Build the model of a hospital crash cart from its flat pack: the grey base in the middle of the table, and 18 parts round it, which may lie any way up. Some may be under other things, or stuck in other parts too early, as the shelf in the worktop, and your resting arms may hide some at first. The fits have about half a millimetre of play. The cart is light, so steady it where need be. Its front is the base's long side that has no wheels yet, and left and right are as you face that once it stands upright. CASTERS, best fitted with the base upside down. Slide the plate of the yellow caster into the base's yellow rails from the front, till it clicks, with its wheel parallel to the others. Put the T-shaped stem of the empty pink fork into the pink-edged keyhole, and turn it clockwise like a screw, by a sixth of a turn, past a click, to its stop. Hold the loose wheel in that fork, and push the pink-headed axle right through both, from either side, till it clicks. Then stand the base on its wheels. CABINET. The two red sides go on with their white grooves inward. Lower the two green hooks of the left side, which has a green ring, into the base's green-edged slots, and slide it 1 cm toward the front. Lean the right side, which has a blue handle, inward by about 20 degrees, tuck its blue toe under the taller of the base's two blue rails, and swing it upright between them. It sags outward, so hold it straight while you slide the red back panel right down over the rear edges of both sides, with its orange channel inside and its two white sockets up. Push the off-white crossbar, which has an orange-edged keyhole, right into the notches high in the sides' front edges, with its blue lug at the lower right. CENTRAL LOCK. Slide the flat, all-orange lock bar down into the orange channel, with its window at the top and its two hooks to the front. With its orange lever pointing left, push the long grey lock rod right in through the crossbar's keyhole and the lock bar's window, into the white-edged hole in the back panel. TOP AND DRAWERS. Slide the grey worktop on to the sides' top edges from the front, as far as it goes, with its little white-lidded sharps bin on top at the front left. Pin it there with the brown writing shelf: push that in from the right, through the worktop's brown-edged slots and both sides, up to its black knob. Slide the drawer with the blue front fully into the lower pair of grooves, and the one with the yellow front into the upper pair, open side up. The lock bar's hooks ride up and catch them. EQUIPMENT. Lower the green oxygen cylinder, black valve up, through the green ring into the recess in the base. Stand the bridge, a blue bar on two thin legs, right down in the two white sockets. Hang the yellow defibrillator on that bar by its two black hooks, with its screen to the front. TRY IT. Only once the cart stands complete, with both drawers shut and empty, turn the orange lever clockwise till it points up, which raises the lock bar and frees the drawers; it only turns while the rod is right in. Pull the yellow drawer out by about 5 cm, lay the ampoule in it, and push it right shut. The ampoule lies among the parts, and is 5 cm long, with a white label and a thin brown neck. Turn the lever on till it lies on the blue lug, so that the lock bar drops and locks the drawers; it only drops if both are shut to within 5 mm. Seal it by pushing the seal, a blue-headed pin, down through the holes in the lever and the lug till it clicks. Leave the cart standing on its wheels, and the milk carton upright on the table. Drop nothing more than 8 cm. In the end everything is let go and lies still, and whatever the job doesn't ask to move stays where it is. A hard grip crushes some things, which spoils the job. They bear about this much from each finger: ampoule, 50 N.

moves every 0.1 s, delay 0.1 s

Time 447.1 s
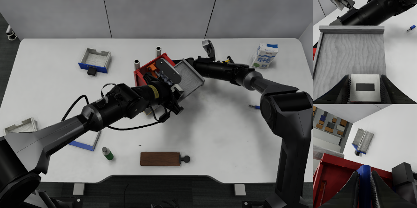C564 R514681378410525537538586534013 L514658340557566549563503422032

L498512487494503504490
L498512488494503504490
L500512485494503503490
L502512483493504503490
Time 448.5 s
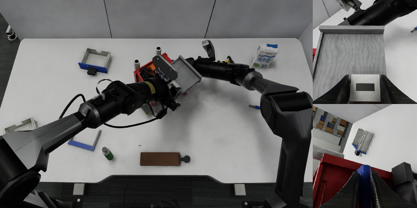C564 R514681378410525537538586534013 L512658342557566550563504423032

L504517482494503504490
L502513487495503503490
L501511490495501502490
L500510492496501502490
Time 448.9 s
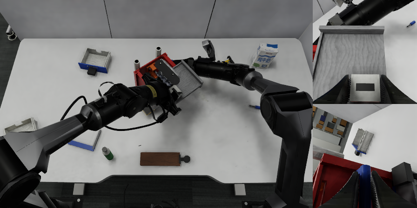C564 R514681378410525537538586534013 L513659340557567547561504421032

L500509493495500501490
L500509494496500501490
L500508495496499501490
L499508495496499501490
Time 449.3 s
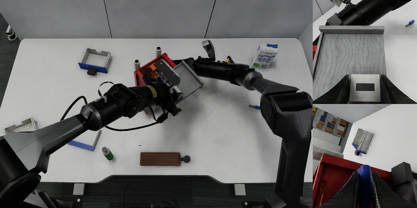C564 R514681378410525537538586534013 L513659339557567547560505420032

L499508495496499500490
L499506497497499500490
L499503498
L499502499499499500490
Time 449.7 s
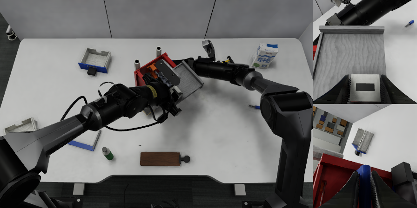C564 R514681378410525537538586534013 L514659339557567547560504420032

L499500500
L499498502500499500490
L498497502
L500497500
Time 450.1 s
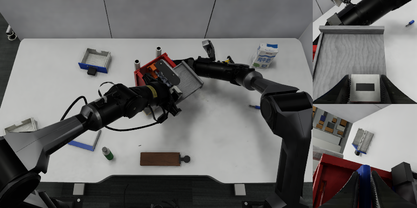C564 R514681378410525537538586534013 L513659339557568547560504420032

L501496499
L501495499500500500490
L502491503502500500490
L502489504503500500490
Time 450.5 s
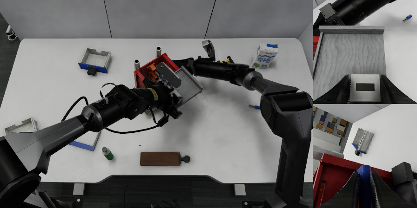C564 R514681378410525537538586534013 L513661336555571543561500421032

L503487505503500499490
L504484507504500499490
L505483507504500499490
L503485508504500498490
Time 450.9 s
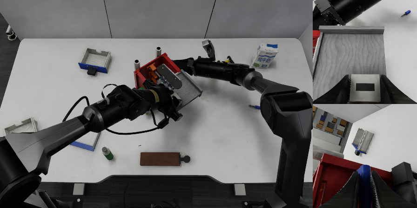C564 R514681378410525537538586534013 L513662335554574541562499421032

L501487509505500498490
L500488510506500498490
L499489510506500498490
L499489510506500498490
L500488510506500498490
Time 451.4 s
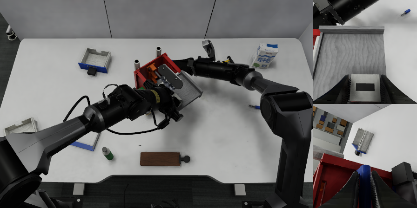C564 R514681378410525537538586534013 L513662334553575540562498421032

L501486511506500497490
L501486511506500497490
L501486511507501497490
L501487510506501498490
L501488508505500498490
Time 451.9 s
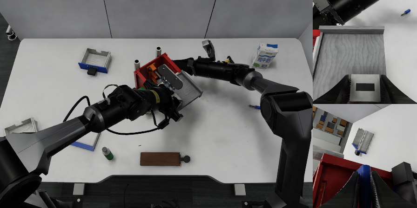C564 R514681378410525537538586534013 L514662335554574541561500421032

L500491505503500498490
L501493503
L500495501
L500497500
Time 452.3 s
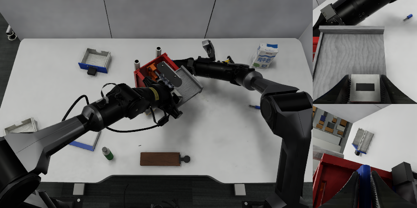C564 R514681378410525537538586534013 L513660337554572544561502421032

hold
hold
hold
hold
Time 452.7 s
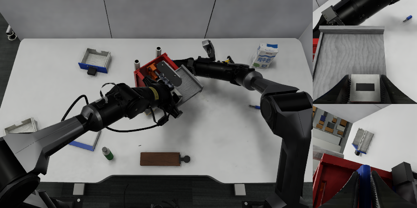C564 R514681378410525537538586534013 L513660337555571544561501421032

L500502500
L500503500
L500504500
L500506500
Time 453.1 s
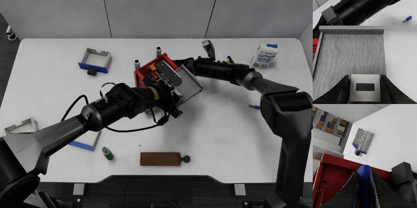C564 R514681378410525537538586534013 L514659337555571544561501421032

L500508500
L499510499
L499512499
L498513498
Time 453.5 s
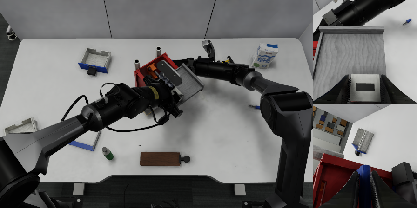C564 R514681378410525537538586534013 L514659337556570545561501421032

L498514498
L498515498
L499514499
L499513499
